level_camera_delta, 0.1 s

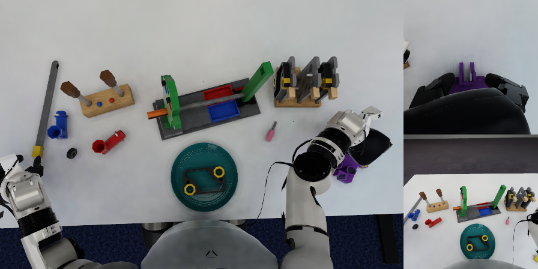R 430 656 137, 32 83 45, 87 -7 -49, 49, tips -14 52 126, -16 110 124, -48 41 56. L -440 653 65, 4 80 60, -100 0 6, 35, tips 10 55 124, 11 98 131, 47 35 55. Camera 692, 1 98 20, 100 -1 0

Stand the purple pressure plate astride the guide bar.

R498503505501500501489t500501500i500499500 L500500500500500500506t500501500i500500500
